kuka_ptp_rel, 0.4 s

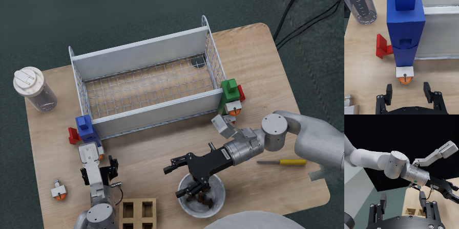R joints 35 48 -76 -92 64 -11 57, 263 27 249, -20 98 1, 93 19 -32, 60. L joints 16 30 26 -109 -44 27 37, 388 211 70, 72 2 -69, 3 -100 1, 58. Camera 110 77 1217, 30 -8 -95, -25 -97 0

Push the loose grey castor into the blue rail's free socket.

R: GRIP(59.7)
L: PTP_REL {A1 1.33, A2 0.57, A3 -0.65, A4 -2.37, A5 -0.41, A6 0.74, A7 0.92}
L: GRIP(59.9)
